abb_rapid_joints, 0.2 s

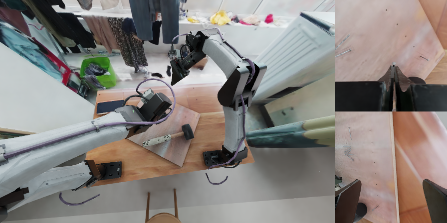R joints 13 140 134 -77 -45 -29, 429 -98 125, -7 71 -70, 68 -48 -55, 87. L joints -57 94 59 -19 -16 -74, 238 -23 91, 54 -32 -78, 24 -83 50, 1. Camera 60 5 565, 38 -8 -92, -10 -99 5
T_ROB_R: MoveAbsJ [13.2,139.9,134.3,-77.3,-44.6,-28.7], vmax, fine, tool0;
T_ROB_R: g_MoveTo 87.0;
T_ROB_L: MoveAbsJ [-56.5,94.0,58.6,-18.9,-16.1,-74.1], vmax, fine, tool0;
T_ROB_L: g_MoveTo 0.9;

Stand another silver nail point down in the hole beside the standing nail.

T_ROB_L: MoveAbsJ [-58.8,93.7,53.4,-2.1,-19.8,-61.0], vmax, fine, tool0;
T_ROB_L: g_MoveTo 0.0;
